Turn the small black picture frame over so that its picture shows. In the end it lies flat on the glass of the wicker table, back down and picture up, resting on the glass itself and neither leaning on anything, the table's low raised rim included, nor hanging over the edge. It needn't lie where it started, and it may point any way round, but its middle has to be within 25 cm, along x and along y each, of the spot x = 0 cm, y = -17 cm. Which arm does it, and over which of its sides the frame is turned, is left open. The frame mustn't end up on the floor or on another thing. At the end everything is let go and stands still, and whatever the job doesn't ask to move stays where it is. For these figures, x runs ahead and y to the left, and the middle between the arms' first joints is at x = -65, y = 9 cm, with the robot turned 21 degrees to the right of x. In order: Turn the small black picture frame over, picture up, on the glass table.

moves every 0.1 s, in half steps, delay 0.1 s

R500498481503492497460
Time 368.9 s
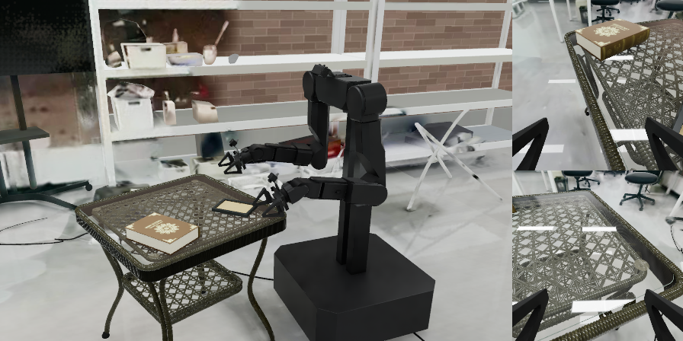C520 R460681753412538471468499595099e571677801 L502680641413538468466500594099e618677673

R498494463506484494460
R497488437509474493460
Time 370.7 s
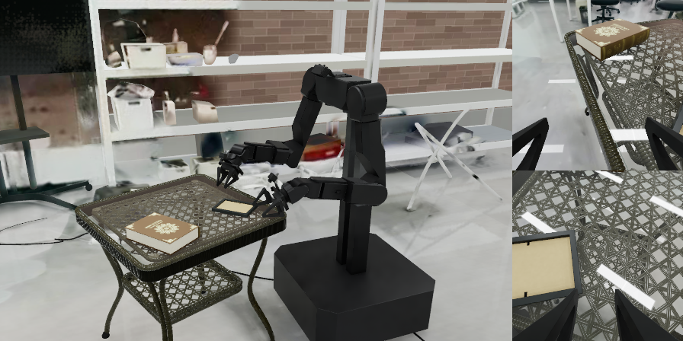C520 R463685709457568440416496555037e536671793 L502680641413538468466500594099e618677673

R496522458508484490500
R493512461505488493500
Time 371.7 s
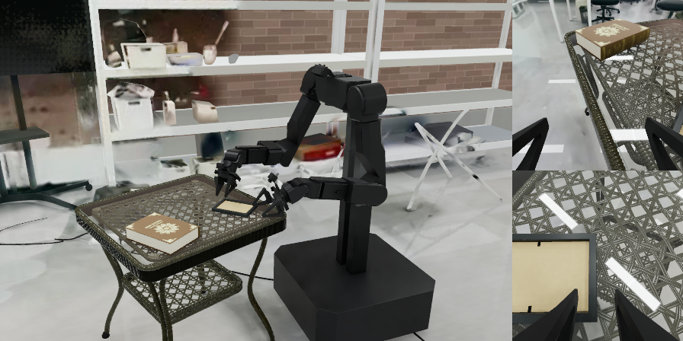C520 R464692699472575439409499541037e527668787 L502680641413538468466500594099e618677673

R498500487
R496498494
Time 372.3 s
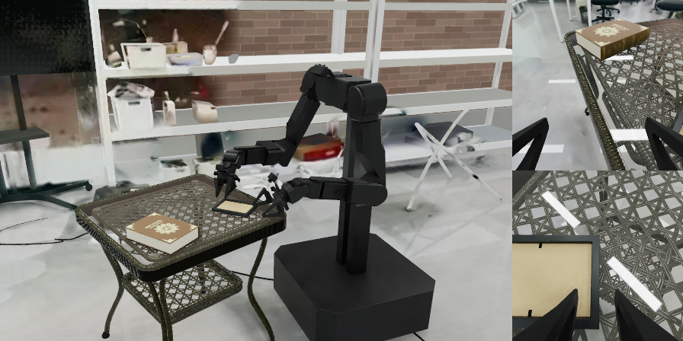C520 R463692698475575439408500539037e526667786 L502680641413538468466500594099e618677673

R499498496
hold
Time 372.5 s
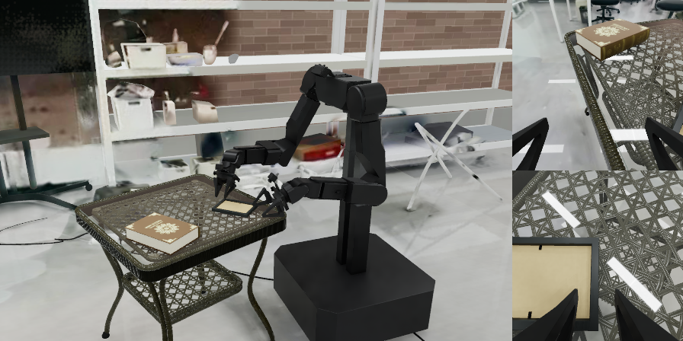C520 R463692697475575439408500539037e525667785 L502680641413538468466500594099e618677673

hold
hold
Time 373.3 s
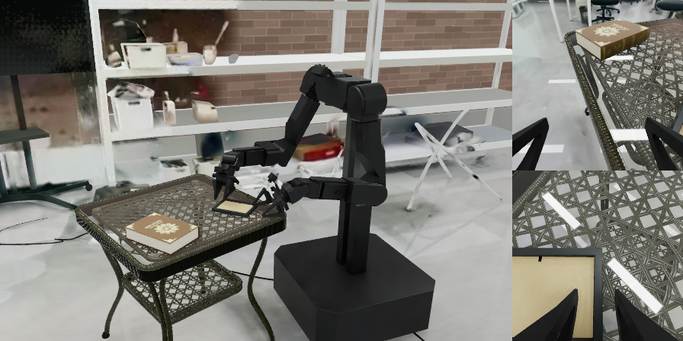C520 R463693693475575439408500539037e524666782 L502680641413538468466500594099e618677673

R496518501
R496520501
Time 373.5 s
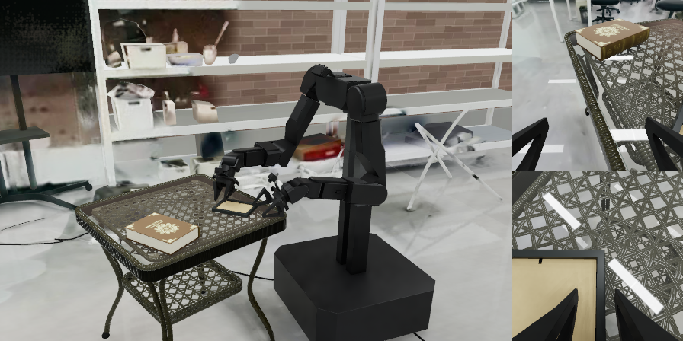C520 R463694692475575439408501539037e524666781 L502680641413538468466500594099e618677673

R496514499
R498514499
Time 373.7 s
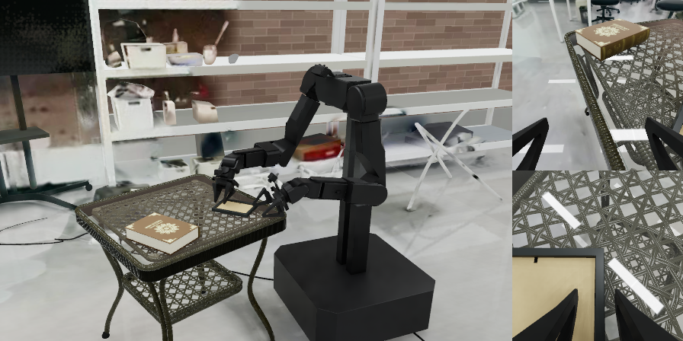C520 R462696692475575439408501539037e524666781 L502680641413538468466500594099e618677673

R498514499
R499514502
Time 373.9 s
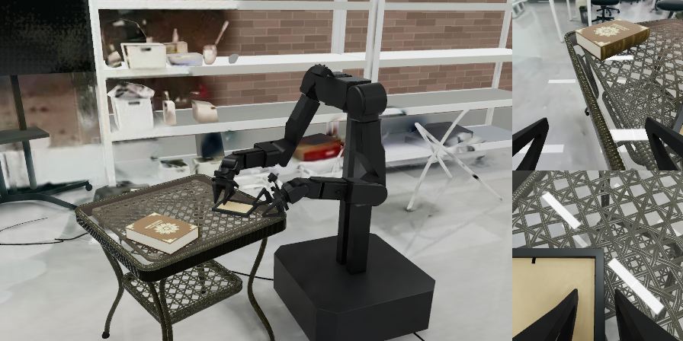C520 R462697691474575439408500539037e524666781 L502680641413538468466500594099e618677673

R501512504503500499462
R502512505503500499462
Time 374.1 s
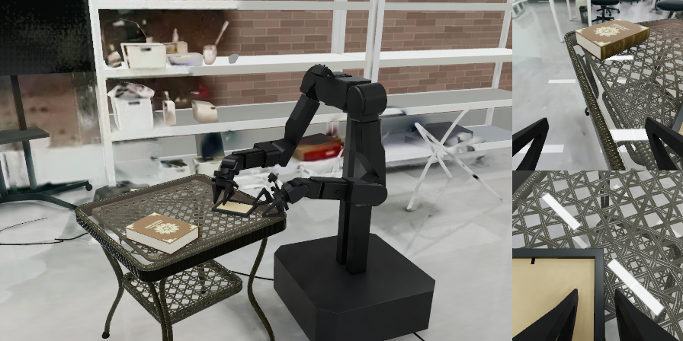C520 R462697691474574438408500539030e524666781 L502680641413538468466500594099e618677673

R502512507503502499478
R502512507503502499491
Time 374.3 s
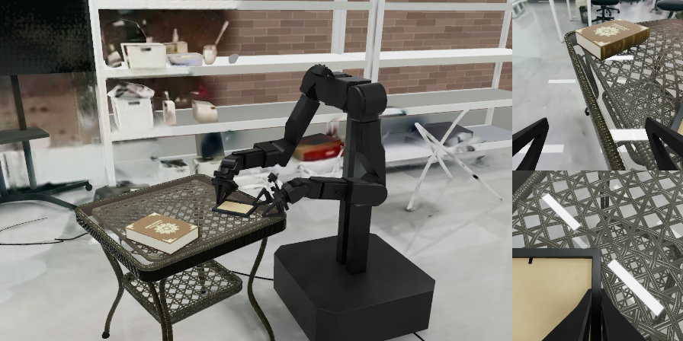C520 R462697691474574438408500539009e524666781 L502680641413538468466500594099e618677673

R504512506503500499491
R502510505503500499491
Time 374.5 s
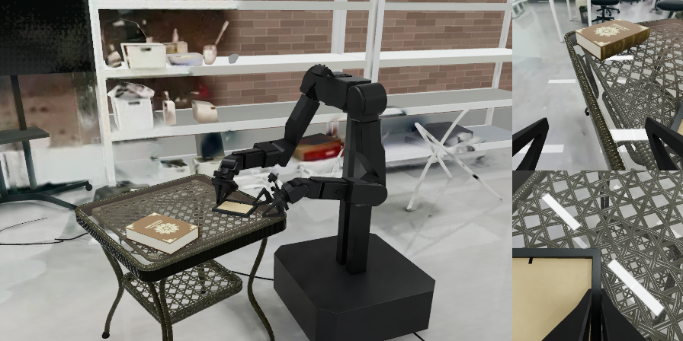C520 R462697691474574438408500539009e523666781 L502680641413538468466500594099e618677673

R501510504
R501510504
R501510504
R501510504
R501508504
R501508504
R501508504
R501508504
R501508504
R501508504
R501508504
R501508504
R501508504
R502494505
R502480505
R490462505503498510491
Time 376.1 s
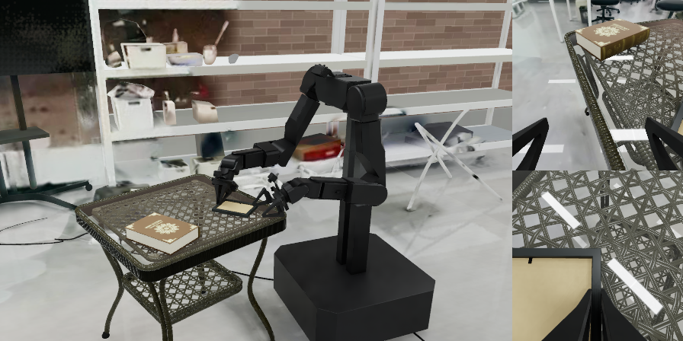C520 R462697691475576440408500539009e523665780 L502680641413538468466500594099e618677673

R474446501505496523491
R461426497509494535491
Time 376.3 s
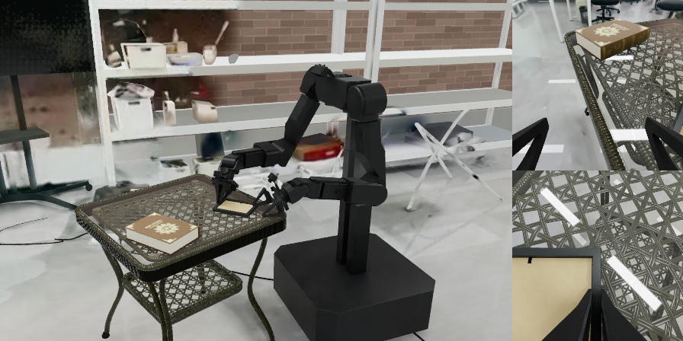C520 R462696692474577442408498538009e523665780 L502680641413538468466500594099e618677673

R453412494509492541491
R452408498508492543491
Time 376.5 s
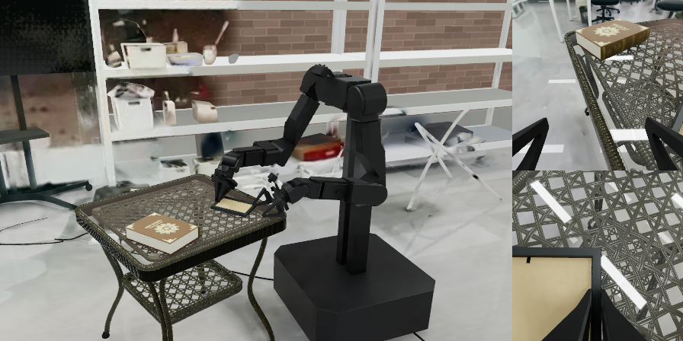C520 R459692691467577445408486536009e521664780 L502680641413538468466500594099e618677673

R456406497508490543491
R465406492505490544491
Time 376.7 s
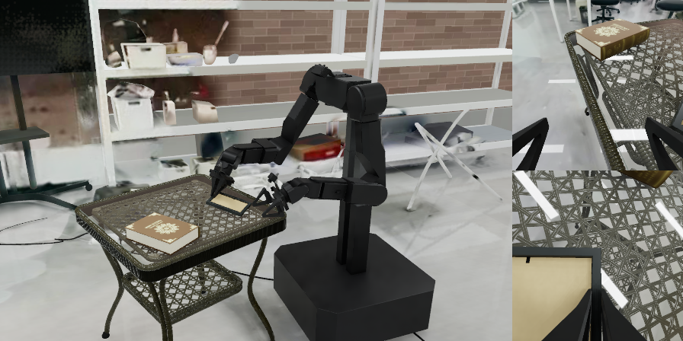C520 R455688692459575449410473533009e518662780 L502680641413538468466500594099e618677673

R468406489505490544491
R475410487504488542491
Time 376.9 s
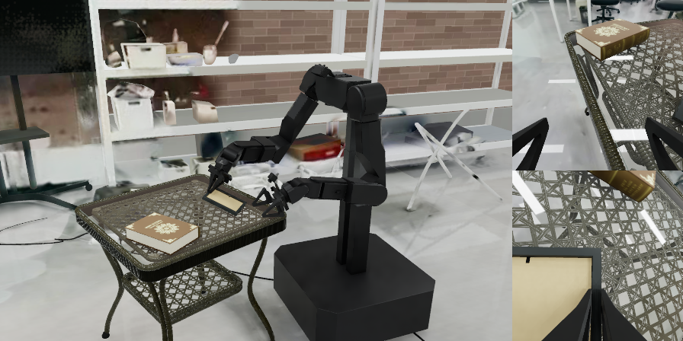C520 R452683692450572451413459529009e516660781 L502680641413538468466500594099e618677673

R478410486503488544491
R481414487503490544491
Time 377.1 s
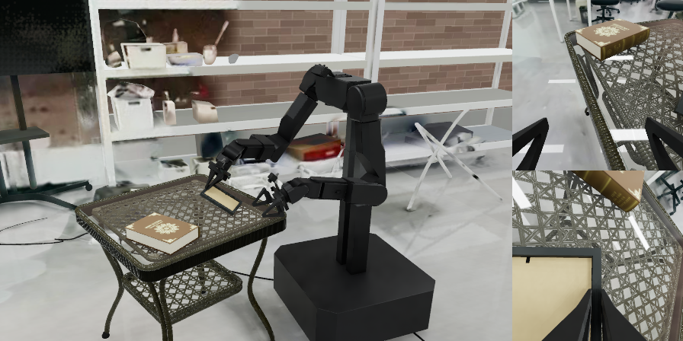C520 R449678691443567452418447524009e514659782 L502680641413538468466500594099e618677673

R488416485503488544491
R493420483503486544491
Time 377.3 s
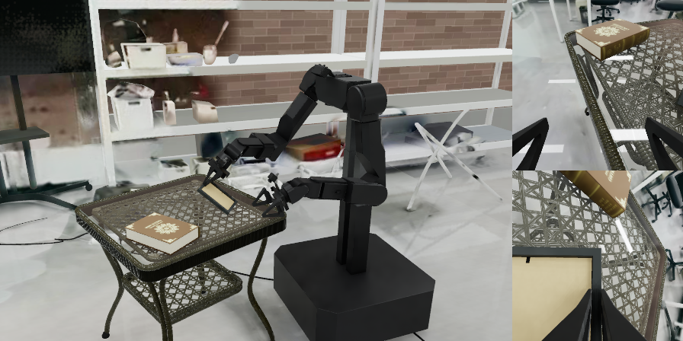C520 R447674691436561453426436520009e512657782 L502680641413538468466500594099e618677673

R496422488502488543491
R500428489502488541491
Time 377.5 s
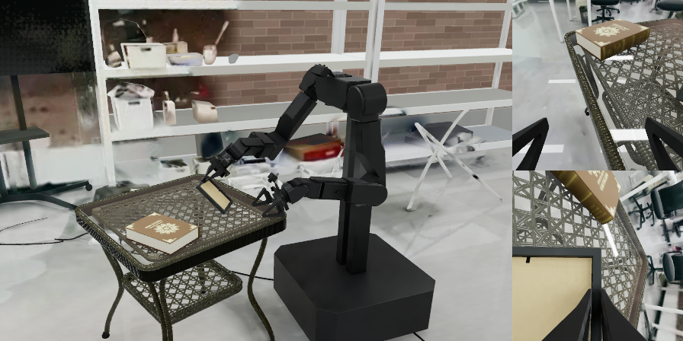C520 R446671690429553453435426515009e511656783 L502680641413538468466500594099e618677673

R503432486502486541491
R505436485502486543491
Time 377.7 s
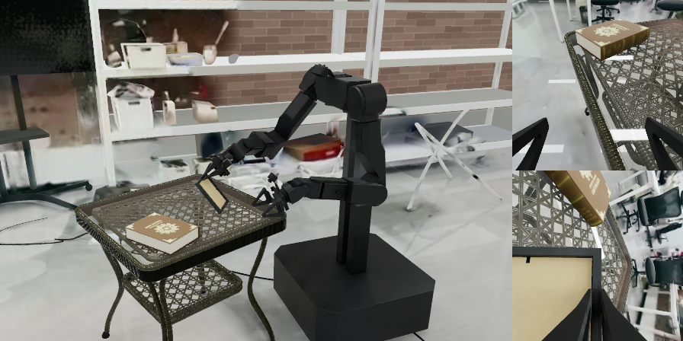C520 R445668690424545453444418511009e510655785 L502680641413538468466500594099e618677673

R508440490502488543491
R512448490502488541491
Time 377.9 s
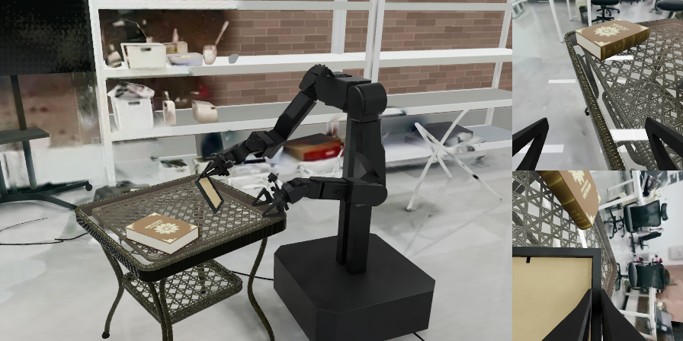C520 R445665689420535452457410507006e509655786 L502680641413538468466500594099e618677673

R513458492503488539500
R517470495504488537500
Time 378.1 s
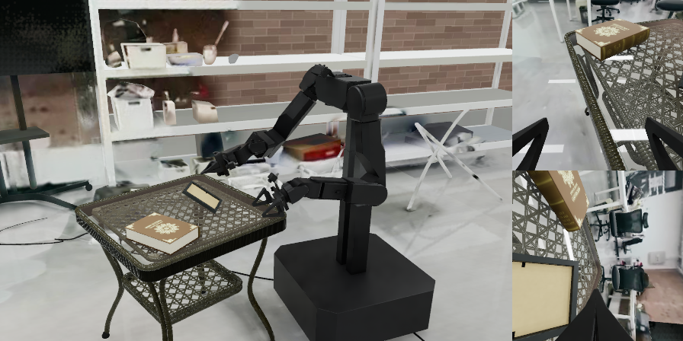C520 R445661688417524450470405504000e509654787 L502680641413538468466500594099e618677673

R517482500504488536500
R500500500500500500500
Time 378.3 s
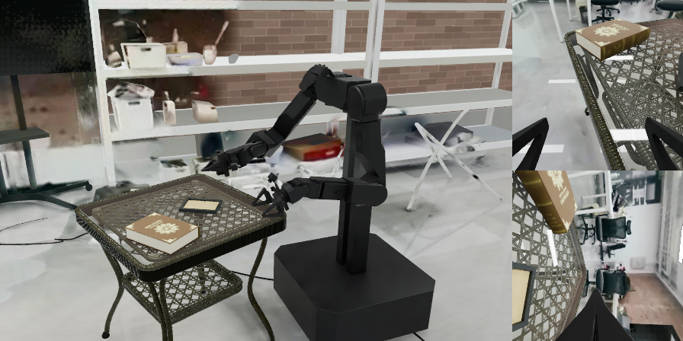C520 R446658687416512447485401502000e508654788 L502680641413538468466500594099e618677673

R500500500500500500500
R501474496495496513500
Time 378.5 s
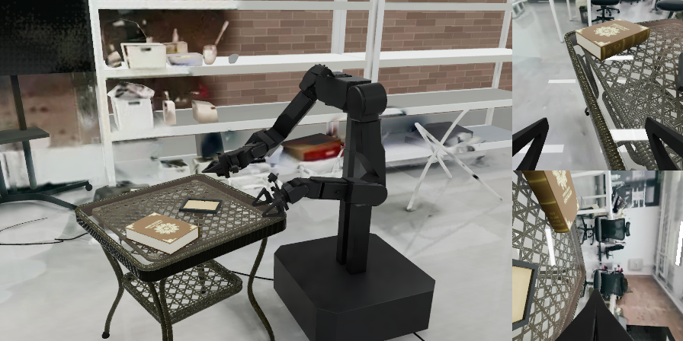C520 R446660688416513448485401500000e508653788 L502680641413538468466500594099e618677673

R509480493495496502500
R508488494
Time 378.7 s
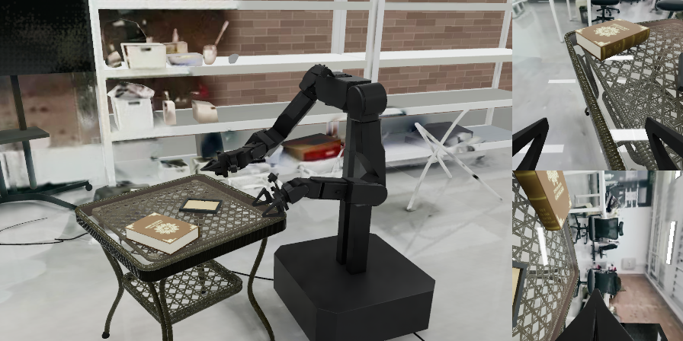C520 R445658688415509448489401501000e508653788 L502680641413538468466500594099e618677673

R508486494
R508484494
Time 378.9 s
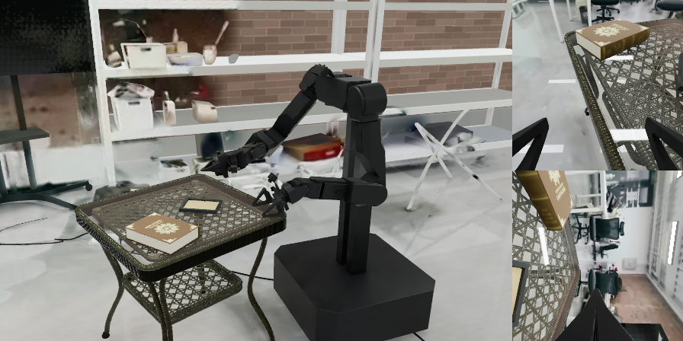C520 R445659688415509448489401501000e508653788 L502680641413538468466500594099e618677673

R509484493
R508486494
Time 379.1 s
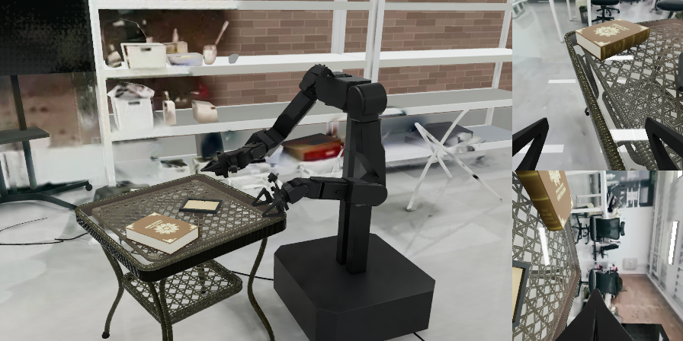C520 R445659688415510448488401501000e508653788 L502680641413538468466500594099e618677673

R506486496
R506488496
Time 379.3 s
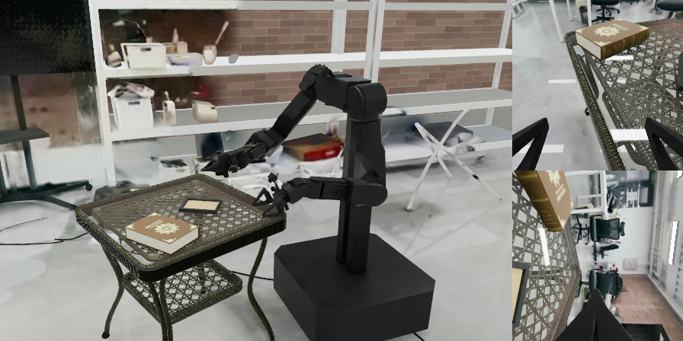C520 R446658688415510448488401502000e508653788 L502680641413538468466500594099e618677673

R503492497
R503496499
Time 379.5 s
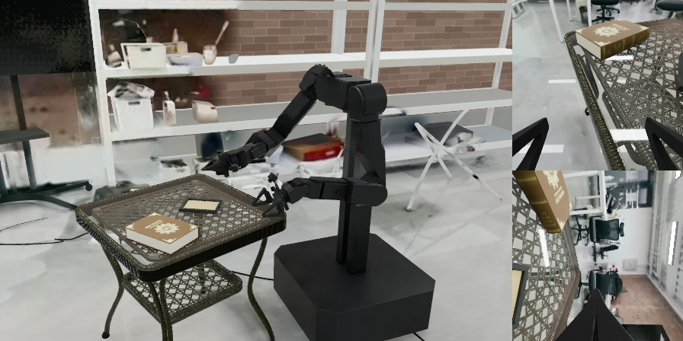C520 R446658688416509447488401502000e508653788 L502680641413538468466500594099e618677673

hold
hold
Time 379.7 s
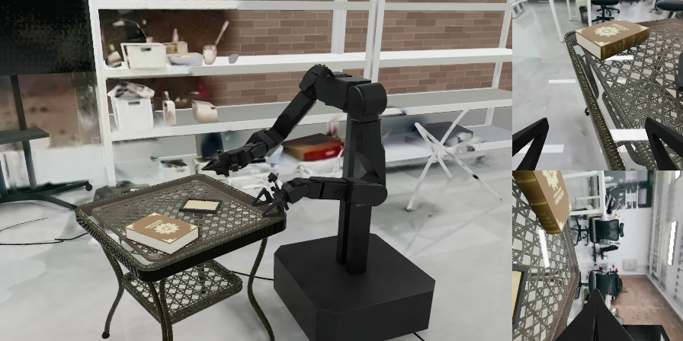C520 R446657688416509447488401502000e508653788 L502680641413538468466500594099e618677673

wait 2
R502504501499500491538
R506510502498498482538
R509506505494500475528
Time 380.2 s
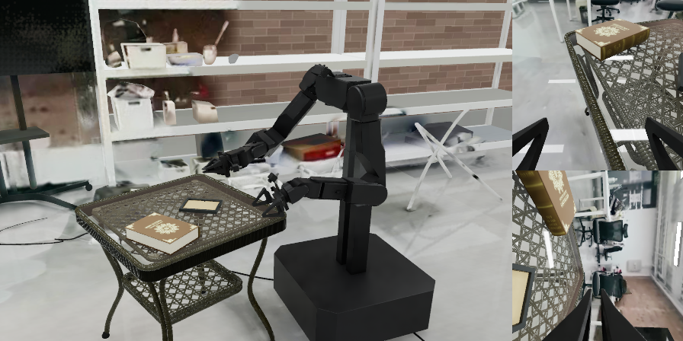C520 R447659687417514446483402502019e508653788 L502680641413538468466500594099e618677673

R510510508491502465508
R513514507492502463500
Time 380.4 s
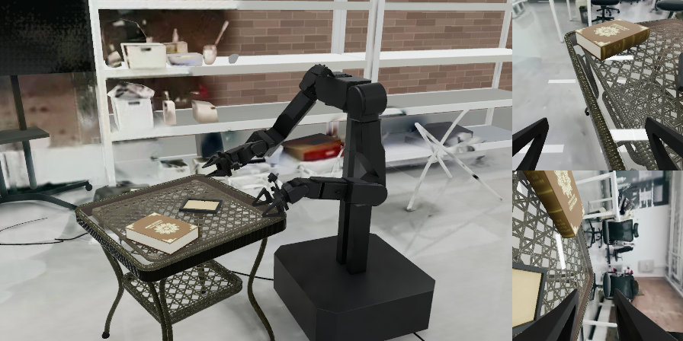C520 R448660687419522445471404503037e508653789 L502680641413538468466500594099e618677673

R513518507494502464500
R516518502491500465500
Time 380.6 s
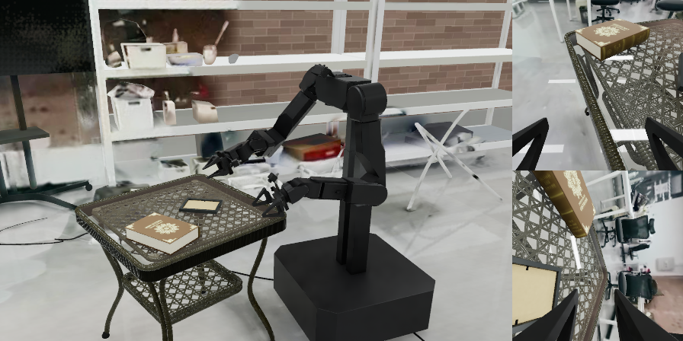C520 R449663689423533445458409505037e509654789 L502680641413538468466500594099e618677673

R517518500489500464500
R516526504492502463500
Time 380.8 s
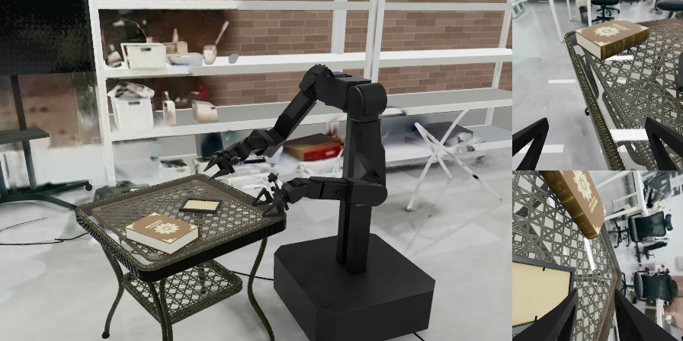C520 R451665689428541444446416507037e510655789 L502680641413538468466500594099e618677673

R514528503493502461500
R512532502493502461500
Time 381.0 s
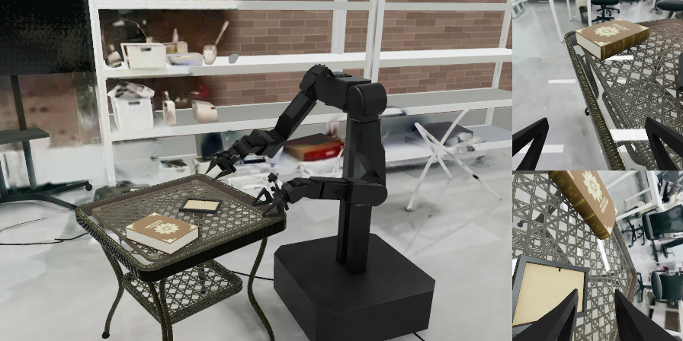C520 R454667689435549442435424508037e511656789 L502680641413538468466500594099e618677673

R509536505495502462500
R507548509496504458500
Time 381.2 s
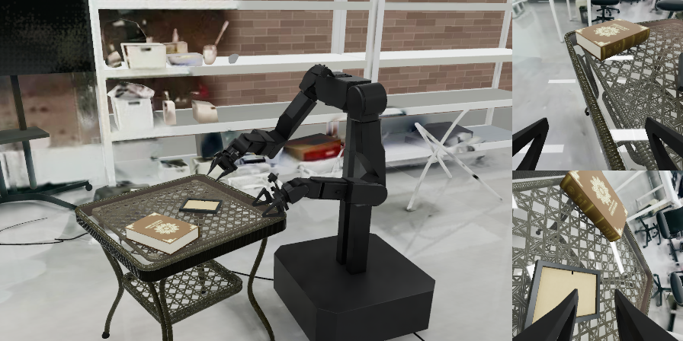C520 R456668688443555440426434510037e511656788 L502680641413538468466500594099e618677673

R507552511498506459500
R507554509496504458500
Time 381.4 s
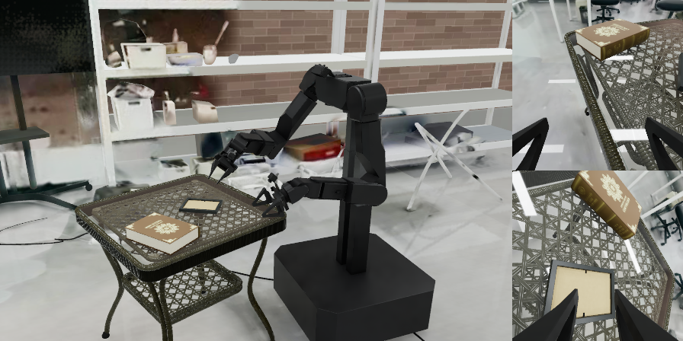C520 R457671689451562439417445511037e512657788 L502680641413538468466500594099e618677673

R510554508496502458500
R507558511498504459500
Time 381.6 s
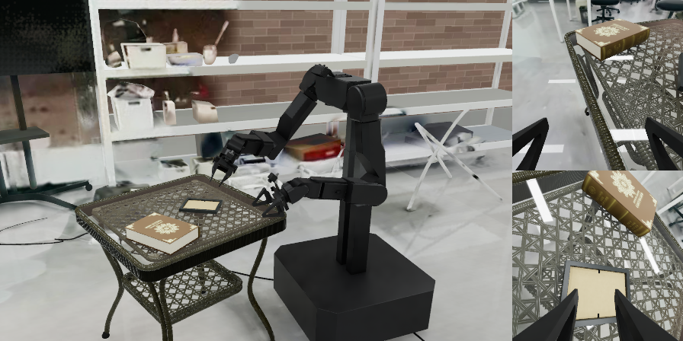C520 R459674689460567437410457511037e512657787 L502680641413538468466500594099e618677673

R508556507497504461500
R504542506499504474500
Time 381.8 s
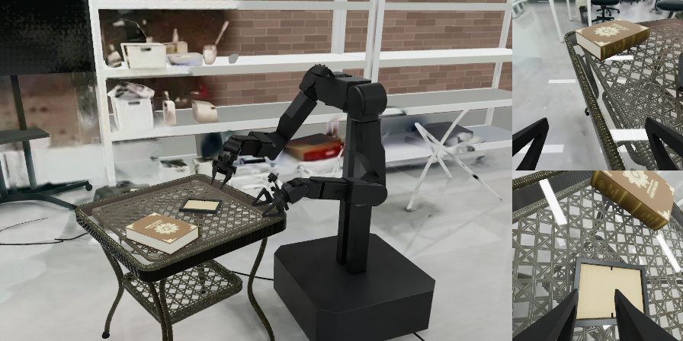C520 R460678690470570436405470511037e513658786 L502680641413538468466500594099e618677673

R502538505500504477500
R507536505499502474500
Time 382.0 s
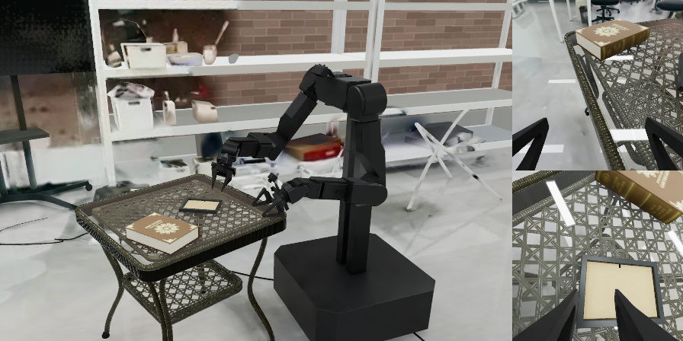C520 R461681690475572435403477512037e513658786 L502680641413538468466500594099e618677673

R503536503500504477500
R501530504500504481500
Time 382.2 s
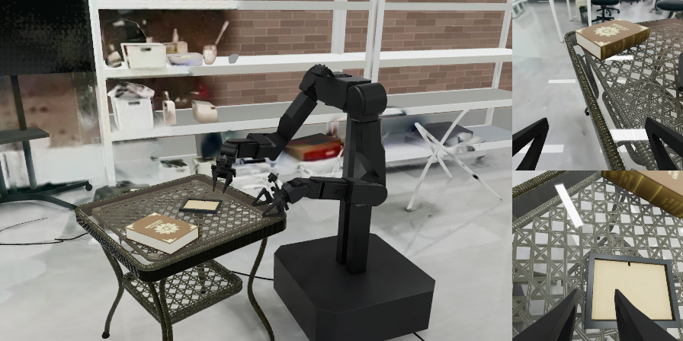C520 R462683690481573435402485512037e513658785 L502680641413538468466500594099e618677673

R499522502500502487500
R500520500500502489500
